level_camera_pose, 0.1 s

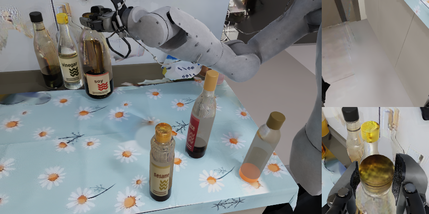R -192 284 709, -85 16 50, 51 0 86, 39. L 281 367 8, -95 25 17, 17 -2 98, 121. Camera 546, 4 65 76, 100 -6 0
R452571427415516550551500586039 L570592252405525517517498598121

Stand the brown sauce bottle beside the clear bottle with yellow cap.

R452569428415514551551500586000
